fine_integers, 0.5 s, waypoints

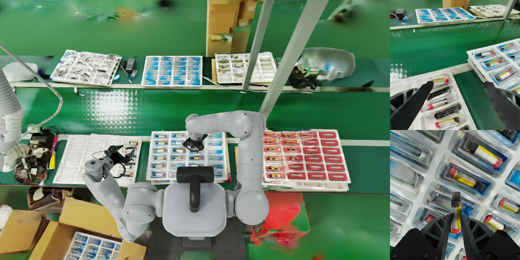R 377 7 111, 0 3 -100, -45 89 2, 14. L 355 395 148, 73 -34 -59, -38 -92 6, 82. Camera -145 -16 1280, 48 2 -88, 1 -100 -2
37748,676,11100,-7285,30513,399,1425,35540,39498,14765,25737,-4707,12892,8220

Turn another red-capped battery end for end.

37773,-59,11322,11237,29338,-1,916,35540,39498,14765,25737,-4707,12892,8220
